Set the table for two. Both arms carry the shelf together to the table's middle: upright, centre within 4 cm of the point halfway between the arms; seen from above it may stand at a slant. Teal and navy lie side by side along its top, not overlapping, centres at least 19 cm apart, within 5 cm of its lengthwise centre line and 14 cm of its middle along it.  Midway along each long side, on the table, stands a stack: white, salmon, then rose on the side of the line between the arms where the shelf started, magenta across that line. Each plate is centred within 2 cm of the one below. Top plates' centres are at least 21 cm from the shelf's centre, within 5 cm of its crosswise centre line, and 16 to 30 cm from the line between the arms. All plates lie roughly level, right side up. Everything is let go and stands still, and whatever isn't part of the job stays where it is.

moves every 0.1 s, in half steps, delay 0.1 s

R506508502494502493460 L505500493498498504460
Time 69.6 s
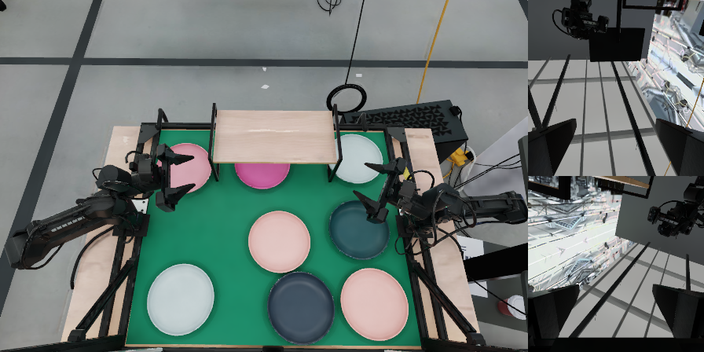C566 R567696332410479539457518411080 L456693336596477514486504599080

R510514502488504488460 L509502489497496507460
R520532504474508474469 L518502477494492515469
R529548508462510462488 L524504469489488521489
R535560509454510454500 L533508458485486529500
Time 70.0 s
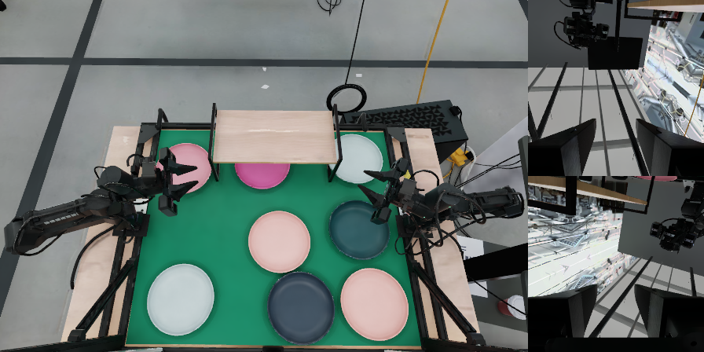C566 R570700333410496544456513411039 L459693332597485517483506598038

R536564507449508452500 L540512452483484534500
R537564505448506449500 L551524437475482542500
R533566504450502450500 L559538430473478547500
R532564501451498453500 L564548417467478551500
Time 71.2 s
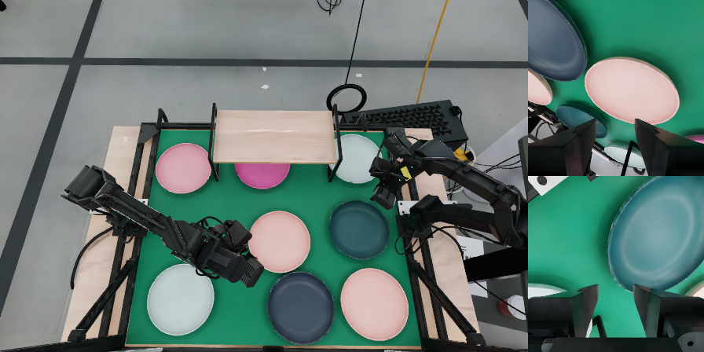C566 R591739334467593481450466420037 L496725283552585510432534565037

R516530498476488481500 L554590421442492529500
R507514499489494491500 L541568441457496519500
R503504499 L528546460471498511500
L513520484487500505500
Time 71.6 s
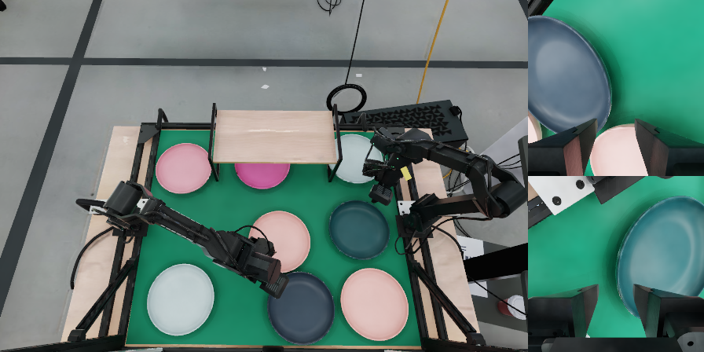C566 R594745334480592466451460422037 L506741269537591481423541549037

L504506495
hold
hold
hold
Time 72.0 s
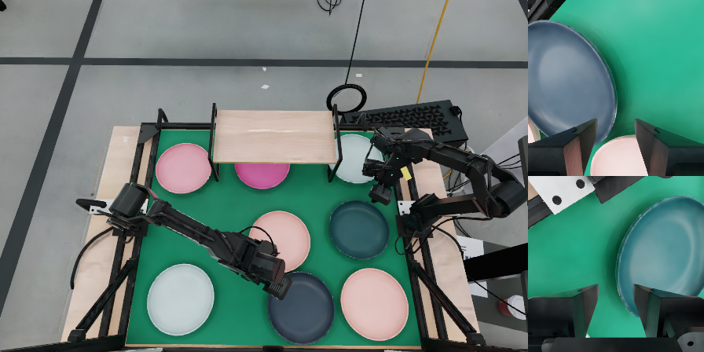C566 R594745334480592466451460422037 L507743268535591477422542547037

hold
R497514497 L505516498
R495526491 L511528496
R493542482 L517544492
R490550478 L520552489
R492540483 L517540490
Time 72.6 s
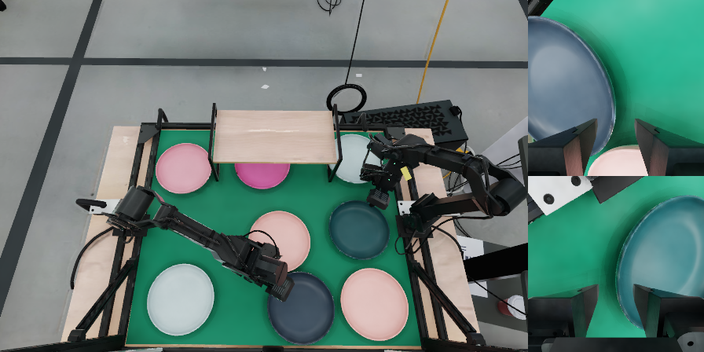C566 R593750332480592465452460422037 L509749267535591477422542547037

R493526491 L511524494
R498510495 L505508498
R499504497
hold
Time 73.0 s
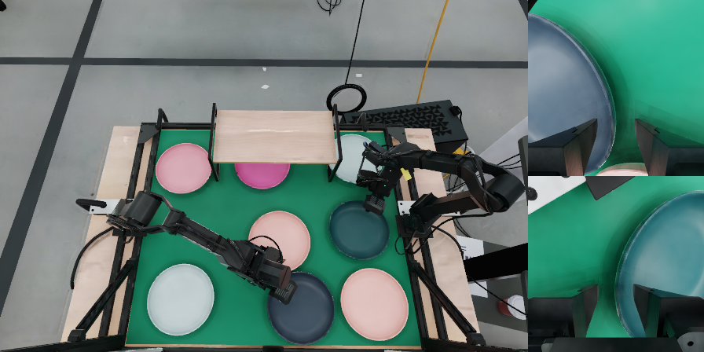C566 R592755330480592465451460422037 L511754266535591477422542547037

hold
hold
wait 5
R502500501500502500463 L501500498500498500463
R500500500500502500463 L501500498500498500463
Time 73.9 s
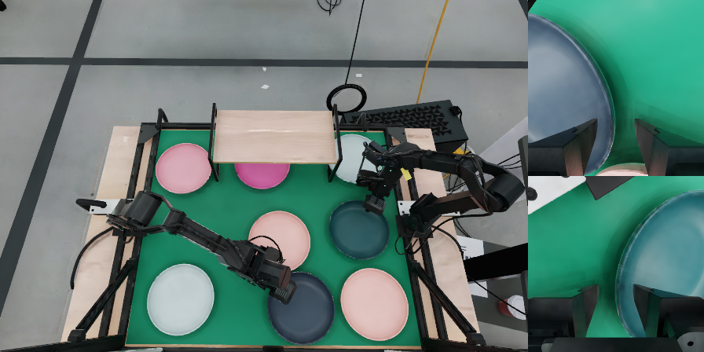C566 R592755330480592465451460422030 L511754266535591478422542547030

R500500500500500500476 L500500500500500500477
R501500498500500500493 L500500500500500500496
R500500500500500500493 L498500499500500500496
R500500500500500500493 L499500502500500500495
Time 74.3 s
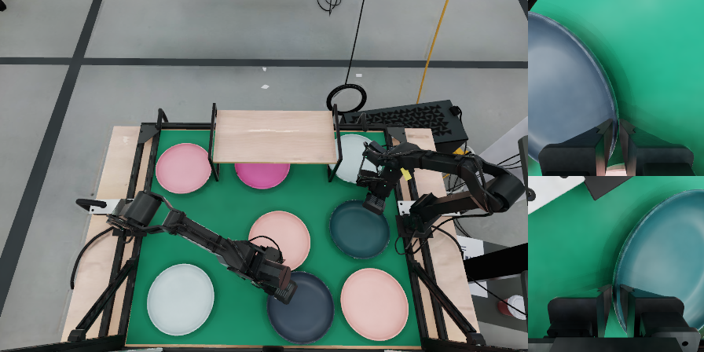C566 R592755330480592465451460423008 L511753266535591478422542546005

R498488504 L500488504
R495478507497500501493 L499476506499500497495
R488458512497500503493 L501456513498500495495
R486442513494500504494 L501440518497500492495
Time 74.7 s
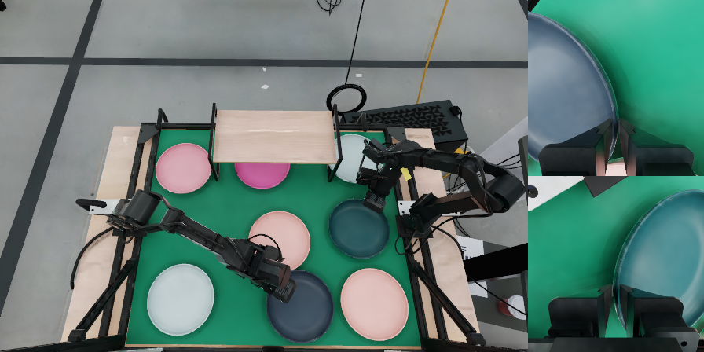C566 R591752331479591465451459423006 L511751267536591478422542546005

R486448512494500504494 L501446518496500494495
R491462507 L502462512498500495495
R497482503 L500480504
R497494501 L498492499
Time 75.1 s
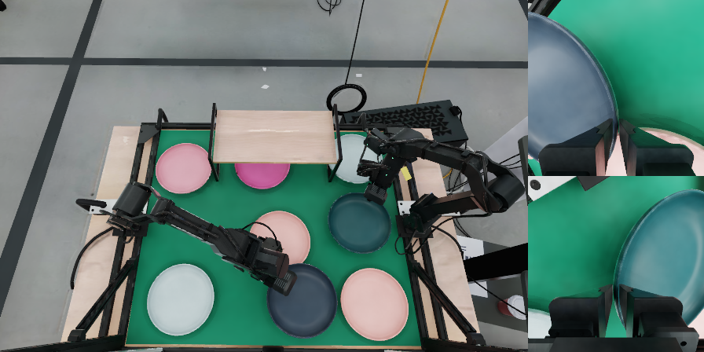C566 R589744333478590462452456424006 L511742270539589476423546545005

hold
hold
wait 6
L496490514497494501496
L490482528499486502496
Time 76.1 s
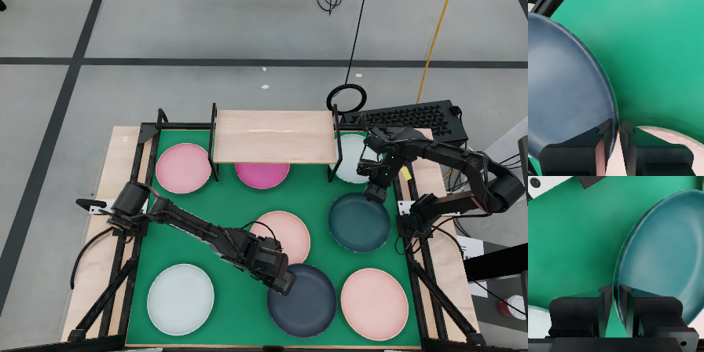C566 R589743333478590462452456424006 L511741270539589476424546545005

L481464559499470502496
L472454579501458503496
L468444595501450503496
L465440600501448503496
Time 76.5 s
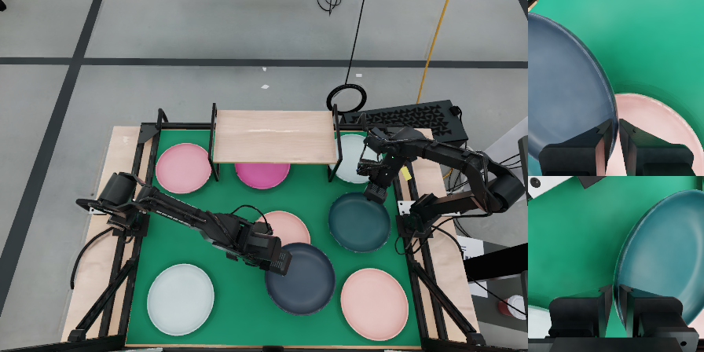C566 R589743333478590462452456424006 L507733282543589485415545527005

L466440605498448504496
L465444607498448504496
L467448608499450502496
L468452610499450502496
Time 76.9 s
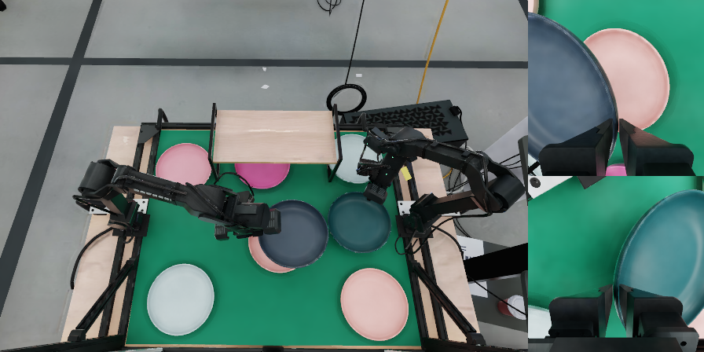C566 R589743333478590462452456424006 L500721303543590501410543495005

L467456612499450502496
L467458612499448502496
L466464614499446502496
L463470615499444502496
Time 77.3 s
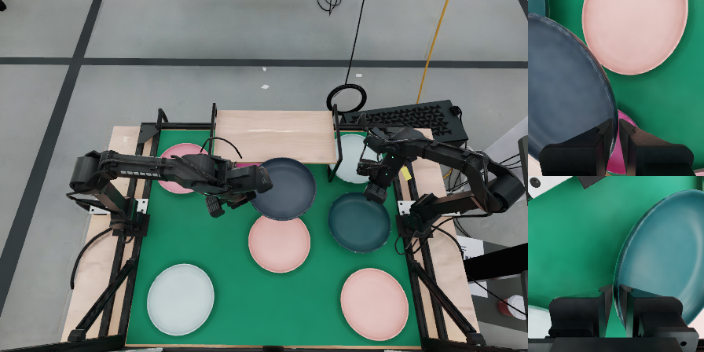C566 R589743333478590462452456424006 L493712326539591516417542464005

L463476617497442503496
L461480616497442503496
L463486617497444501496
L462492619499444502496
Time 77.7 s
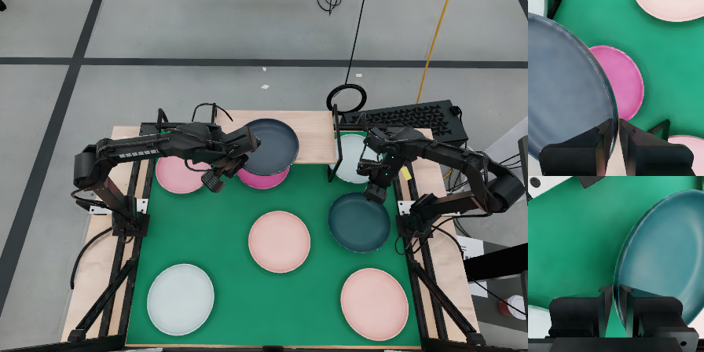C566 R589743333478590462452456424006 L486707349529591528437541434005

L469508602499452502496
L475522587497458501496
L486538553497474501496
L493544527500486500496
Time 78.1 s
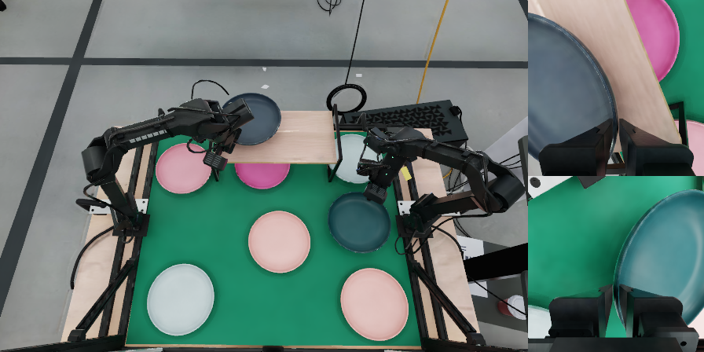C566 R589743333478590462452456424006 L480710368518592535461539417005

L498534510
L500520504
L502508501
L500504500
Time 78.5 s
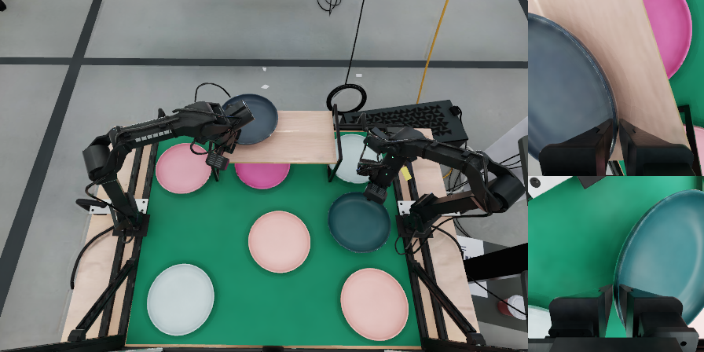C566 R589743333478590462452456424006 L480715371517592535464539415005

hold
hold
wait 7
R494486499500510500494 L498498499500500500532
R486476498500520500494 L499494497500500500532
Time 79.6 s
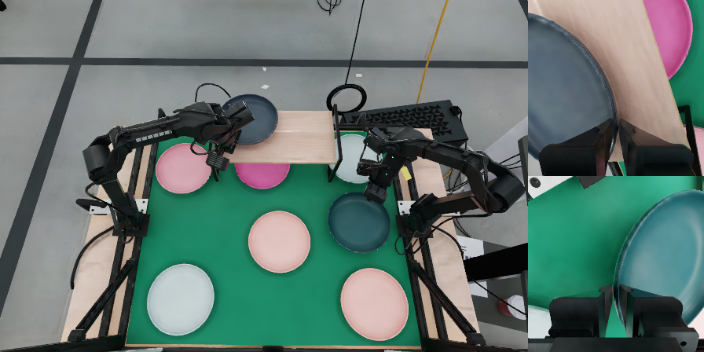C566 R589743333477590462451456425006 L480716371517592536464539415009

R467452495499544502494 L493476491500500500524
R455432494499560502494 L492458483500500500505
R449418493499570502494 L493456482
R447416492499572502494 L493464486
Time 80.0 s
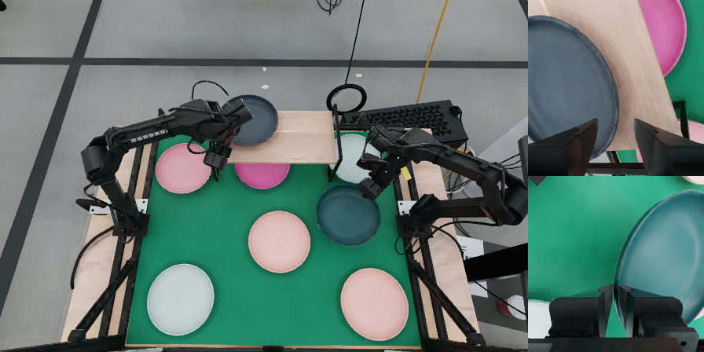C566 R582733332466590471430456444006 L479710368517592536464539416035

R445416496499574502494 L495482491
R445418500499576502494 L499494497
R442424514501574503494
R437428525501574503494
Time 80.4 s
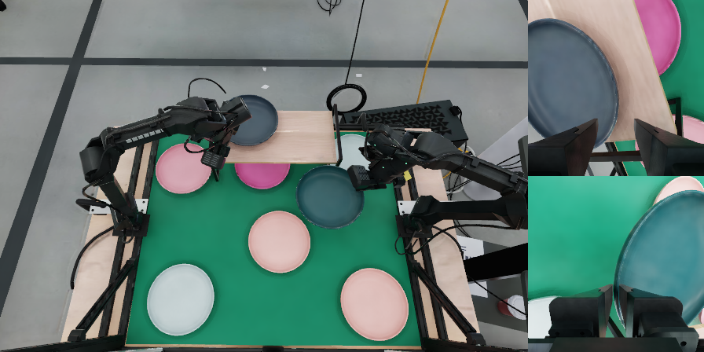C566 R571716331457590492411456486006 L478707367517592536464540416035

R437444545501574503494
R440458559501574503494
R445482576501576503494
R449496583501574503494
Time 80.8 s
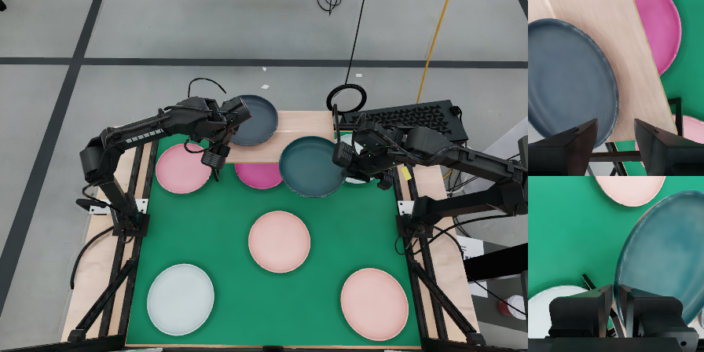C566 R558707341458589516416455531006 L478707367517592536464540416035

R461520575502564501494
R469536563502556501494
R481546538502534501494
R492548518500518500494
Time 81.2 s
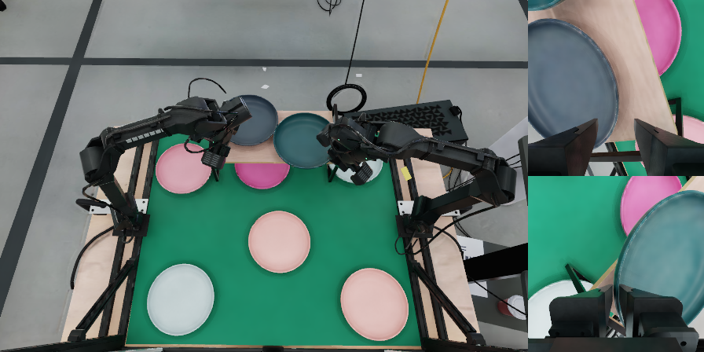C566 R551712354468589533436454562006 L478707367517592536464540416035

R497534507
R498520504
R500508500
R502504501
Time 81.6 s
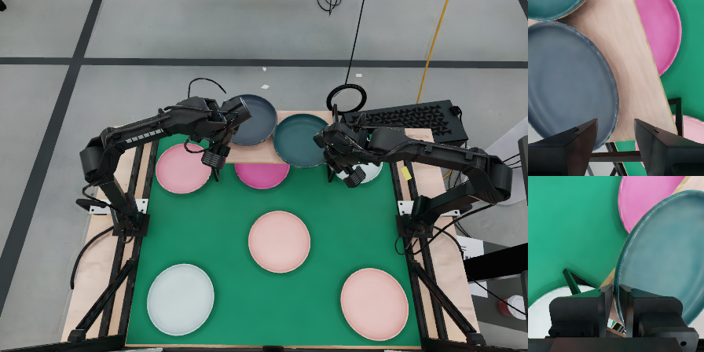C566 R550718356469589535440454565006 L478707367517592536464540416035

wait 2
R503504499
hold
R503498499500500500530 L503502482500506500500
R503494497500500500530 L507506464500512500500
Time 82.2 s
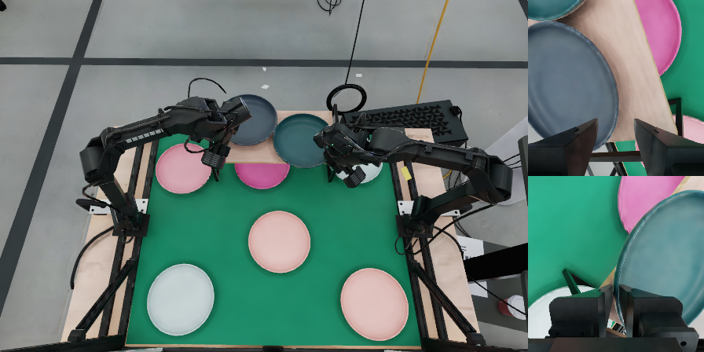C566 R550718356469589535440453565009 L478707367517592536464540416035

R511478490500498500523 L512518431500524500500
R516460483500496500506 L516530409500532500500
R527454473495480496500 L519544391500538500500
R534460467493466491500 L518550388500540500500
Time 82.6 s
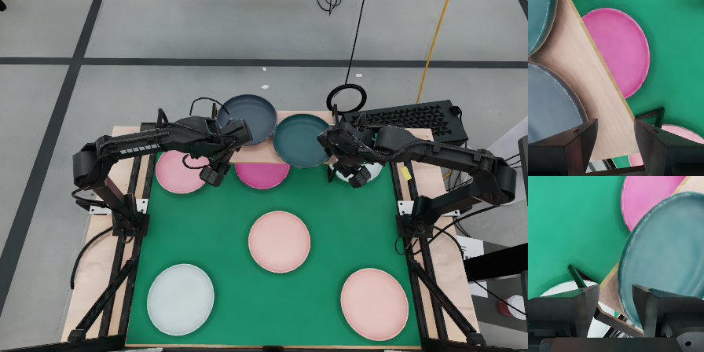C566 R553713353470589533437455563035 L481711352523592532450539423035

R538476462489448484500 L518554388501540498500
R541490461488438482500 L520552389501540498500
R546508463490432478500 L521552387501540498500
R547518462491430476500 L519552386501540498500
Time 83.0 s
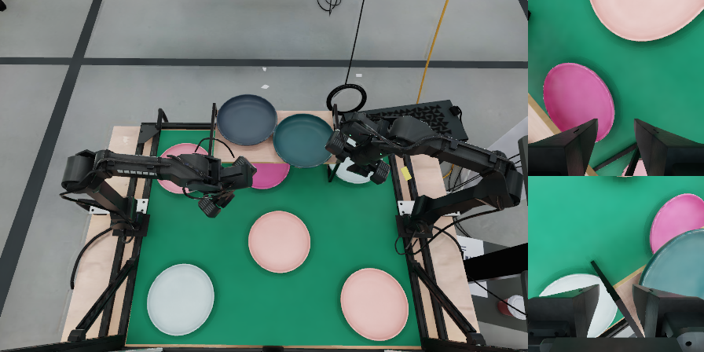C566 R561709346471595514414468539035 L484722329532592525431540440035

R552530466494432473500 L515560389502540501500
R553540468497432472500 L516562392502540501500
R552546470499434471500 L515566400500540500500
R551544474503434473500 L514566406501536498500
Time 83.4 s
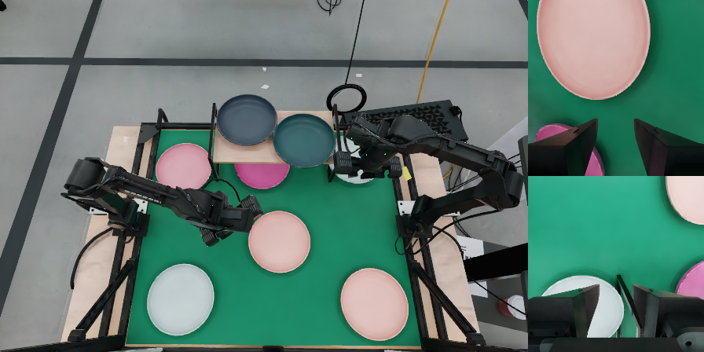C566 R571716339486599499401486495035 L488734307538591515417541462035

R546544485507434473500 L510550432501526498500
R539544495511434474500 L505534454500518500500
R532544507515432476500 L503516482500508500500
R528544512517432477500 L501506494
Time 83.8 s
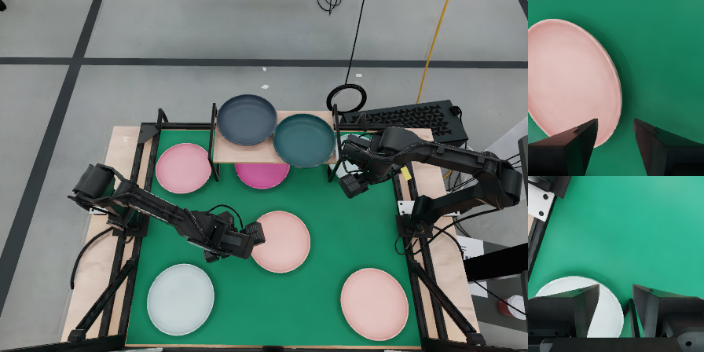C566 R581725336506600501413506451035 L490743295540591509412541476035

R520544520520432480500
R516546524522432484500
R508546532523432488500
R501546538522432490500
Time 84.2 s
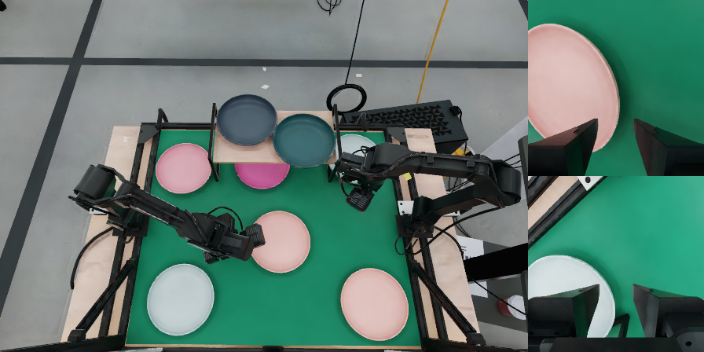C566 R585734340514597519447524418035 L489743294540591508412541477035

R496544540523436492500
R494542539522436494500
R494532528516452498500
R496522520511468500500
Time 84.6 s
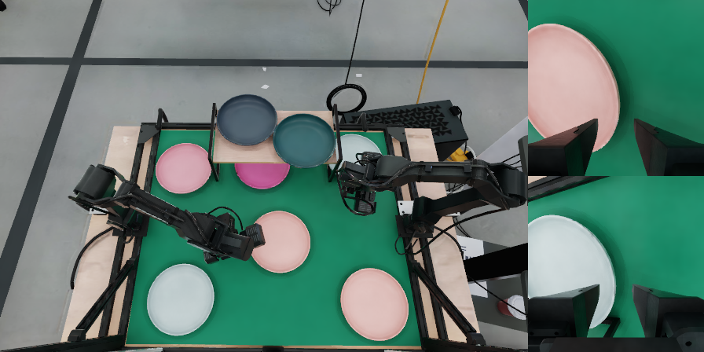C566 R585743347506593537489538408035 L490743294540591508412541477035

R495508511506486502500
R498502504
hold
hold
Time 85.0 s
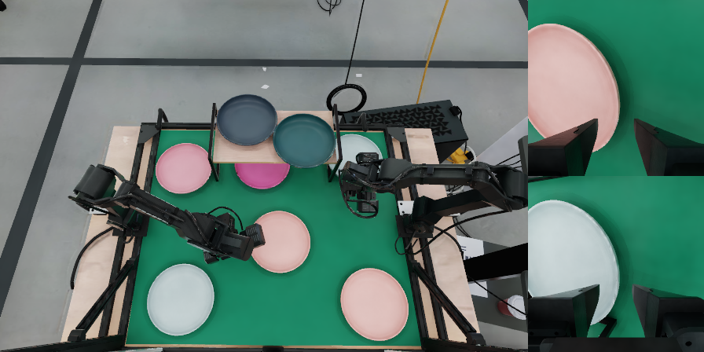C566 R585745349502591540498540409035 L490743294540591508412541477035

hold
R499512506 L506512501
R499524513 L512526503
R500540520 L519542506
R499550523 L523552508
R499540517 L518540503
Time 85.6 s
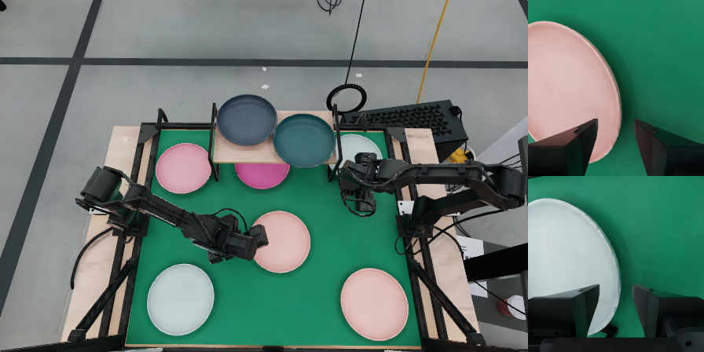C566 R585751352502591541497541409035 L492749295541591509412541477035

R500524509 L510524502
R498510504 L504510500
R500504500 L501504498
hold
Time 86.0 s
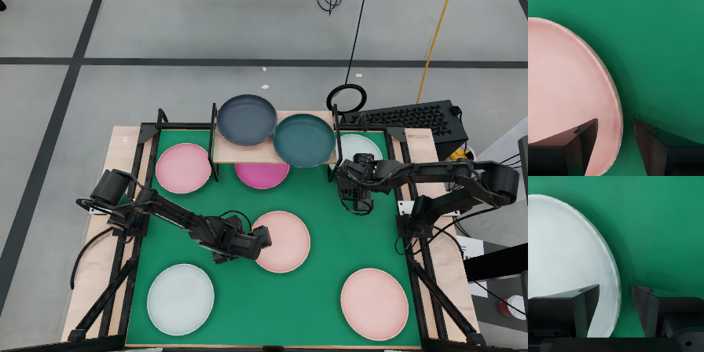C566 R585755354502591541497541409035 L494754296541591509412541477035

hold
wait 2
R500500500500500500464 L499502502502500501465
R499500502500500500464 L500500500500500500465
R497500501500500500477 L500500500500500500478
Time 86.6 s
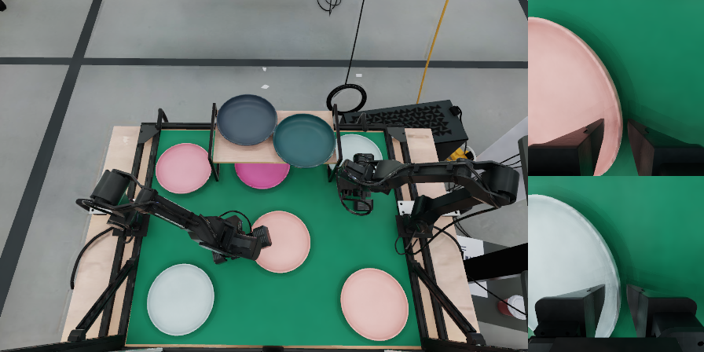C566 R585755354502591541497541409016 L494754296540591509412541477014

R500500500500500500491
R500500500500500500491
R500502500500500500491
R504490500 L496490500
R509478500503500499491 L494480499501500498496
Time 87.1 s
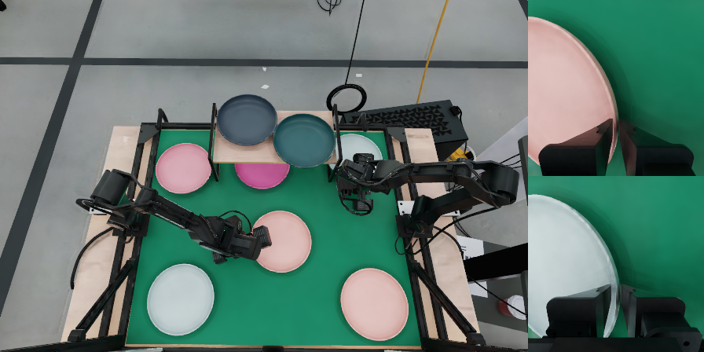C566 R585755354502591541497541409009 L494754296540591509412541477005

R515458500505500498492 L485458500502502494496
R517444501507500499492 L477442503501500492496
R515450500506500501493 L457444510501506494496
R511462500506500501494 L440452513502514496496
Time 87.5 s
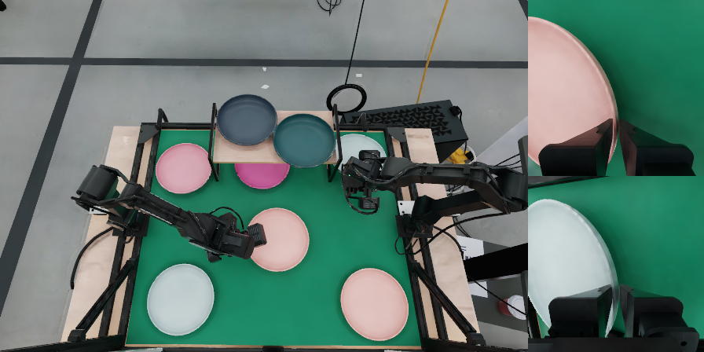C566 R588747354503590543498543410006 L490745296544590509413544479005

R504480502504500502494 L417466521503522499496
R501492503 L405472524501526498496
L397478527500528500496
L397476525500530500496
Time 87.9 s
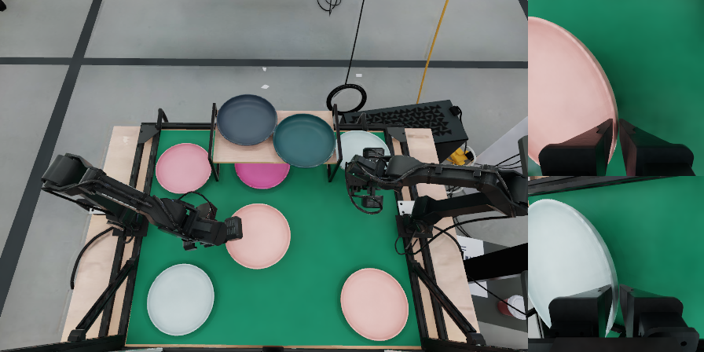C566 R589743354502589545498545411006 L473738300546589503411546492005

L402476525502528501496
L407478523502526501496
L431484518500520500496
L453488512501514498496
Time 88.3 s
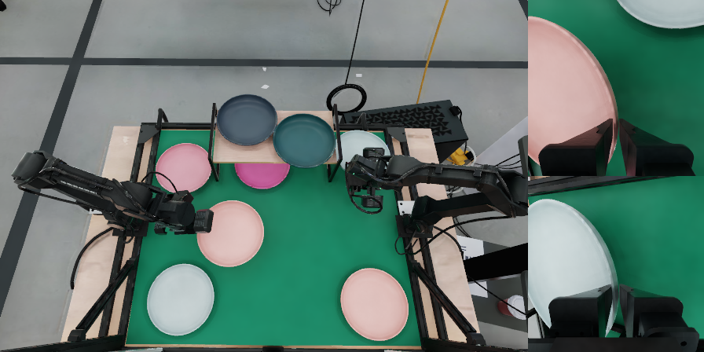C566 R589743354502589545498545411006 L454733305545589494411545509005

L478494506
L493496501
hold
hold
